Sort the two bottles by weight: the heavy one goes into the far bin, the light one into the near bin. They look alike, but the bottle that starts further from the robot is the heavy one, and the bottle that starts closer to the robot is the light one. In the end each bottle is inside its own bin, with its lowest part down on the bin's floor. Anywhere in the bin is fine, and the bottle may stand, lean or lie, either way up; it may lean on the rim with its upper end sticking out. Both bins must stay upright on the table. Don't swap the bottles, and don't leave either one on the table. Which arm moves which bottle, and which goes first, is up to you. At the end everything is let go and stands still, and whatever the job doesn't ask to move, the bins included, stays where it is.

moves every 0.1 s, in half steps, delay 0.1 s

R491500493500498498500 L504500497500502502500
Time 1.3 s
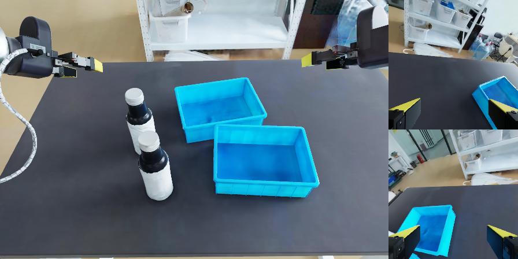C549 R572596382446563556584538538085e644504255 L437597381547564561588463471085e360519247

R480498487502496498500 L505498493502506502500
R452496468503490493500 L510496488503510504500
R429496451502484489500 L513494484503512506500
R403494433502478486500 L516490477505516507500
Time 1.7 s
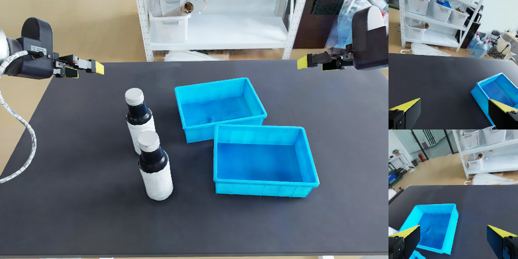C549 R567596379446564555584535542085e641502254 L438598380549564559587465466085e359519247

R390492425503476483500 L520490472508520509500
R381492419503474483500 L525490465508524509500
R380492417503472483500 L528488463508526511500
R383492419505472483500 L530486462508528511500
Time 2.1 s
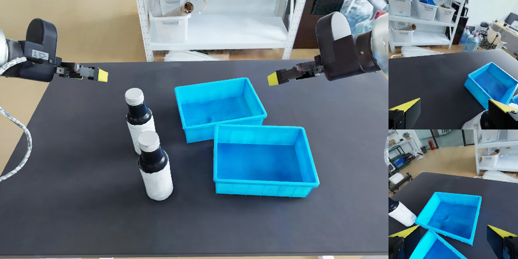C549 R547594365445568548579526555085e631495251 L443597374553565554583474451085e358519244

R383492421505474483500 L530486462510528512500
R381492419505474481500 L528486463510528512500
R381492419505474481500 L530486460508528513500
R383490419505474483500 L528484461508528511500
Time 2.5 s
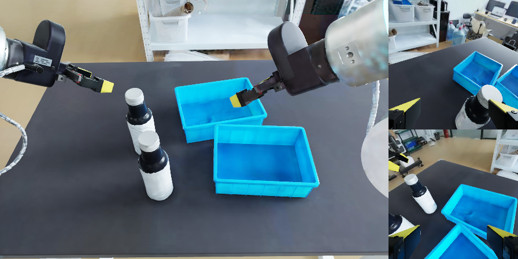C549 R526592351445573540571516568085e618489247 L449595366558567547573485433085e357518240

R383492419505472483500 L528484463510528512500
R380490417505472483500 L525488467508524511500
R379486419506474485500 L523488470508522509500
R391484431506476487500 L518490475505518507500
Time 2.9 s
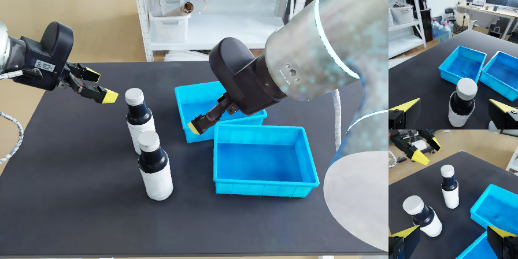C549 R505592336448579533560507580085e607486243 L454593359560569540559495420085e356516237

R404486439504478487500 L515492479505514507500
R434490460503486491500 L510494486505510505500
R453488474504490497500 L510494488503508504500
R478494488 L507494493
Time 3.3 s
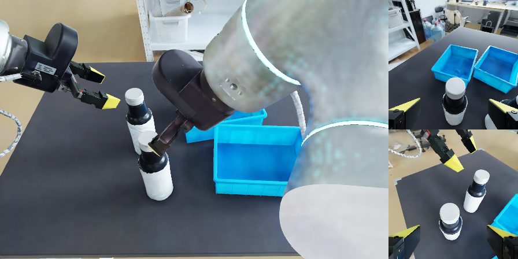C549 R490590326450582528551501586085e600484241 L457592356561571536552499414085e357515236

R491498495 L502494498
R496498499 L500496500
hold
hold
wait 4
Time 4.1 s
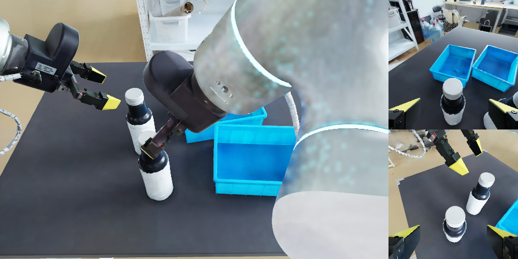C549 R488590324450582528549500587085e598485241 L457592355561571536551500414085e357515236

hold
R491518508 L510516509
R482538515 L519532519
R470574525 L542560529
R459596533 L555580537
R464592528497500494483 L556574531498502498483
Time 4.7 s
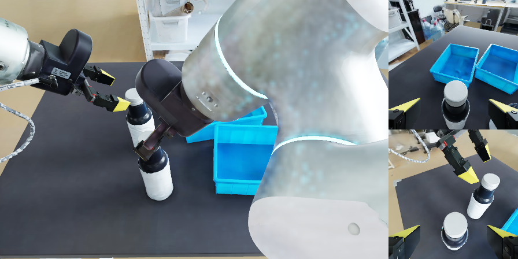C549 R482596328448581529549500587085e590487245 L462598359560571537551501414085e357519243

R473576521497502494483 L544560523498500498483
R484538513500502498460 L523530514498500498460
R495518505500500498460 L509514505498500500460
R503506506500500500460 L501504504500500500460
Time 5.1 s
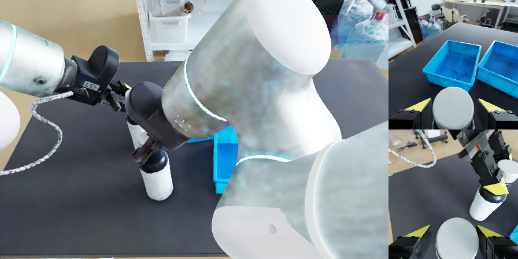C549 R477608331451582528549499587047e578491251 L469607363561571536550500414048e359526254

R505502505500502502462 L500502502500500500462
R505502503500502500462 L500502502500500500462
R506504501498502498462 L500502502500498500462
R502486502 L500486502
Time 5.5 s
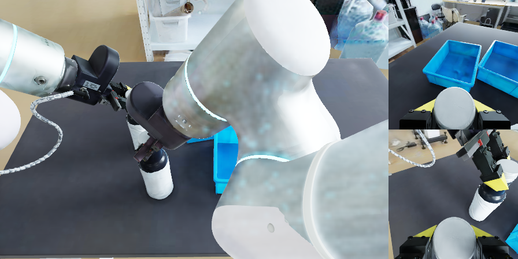C549 R477608331451582529549499587038e579491251 L469607363561571536551500414038e360525254

R502470502 L502470502
R509442505500496502490 L507440507502504500490
R513418506503494504490 L515414514502508500490
R520414511501492506490 L522410521504508499490
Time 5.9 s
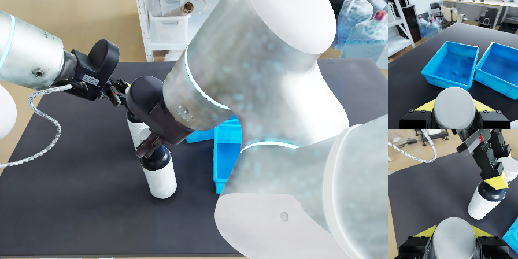C549 R479603331452584527548499588038e584490251 L470603362562572533549498413038e360523253

R526428512501492506490 L526418524506508499490
R516454511501498506490 L517452515504506499490
R507478507 L506476509
R500494500 L501492504
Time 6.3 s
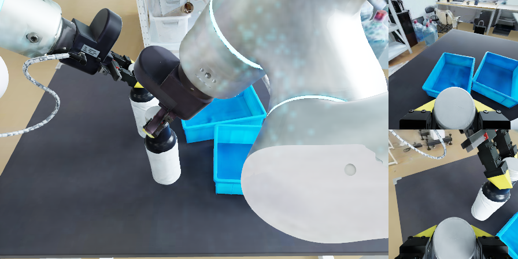C549 R483592332449582525544500590038e597489250 L474591365563571531545499410038e362521252

L500494502
L500494502
L502496502
L502496500
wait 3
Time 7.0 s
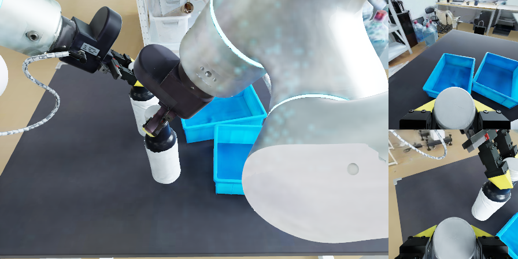C549 R483592332449582526544499590038e598489250 L474591366564571531544499410038e362521253

hold
R507488503 L507488505
R513476504 L514476508
R542464511500494502490 L545470525502506500490
R570458518500488502490 L571472539502512500490
R607466532499488504490 L602480554500516500490
